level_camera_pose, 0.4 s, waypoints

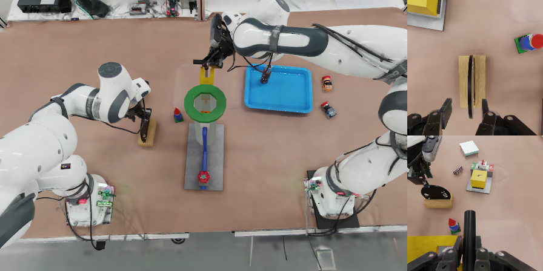R -3 798 620, -62 79 2, 3 0 100, 17. L -288 956 449, -1 100 0, 100 1 -9, 41. Camera 1120, -2 93 37, 100 2 0
R499700405438579502503500600017 L428739362499600500600501491041

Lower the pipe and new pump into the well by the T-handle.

R500699401439579502504500600000 L428748363500600500600500492040
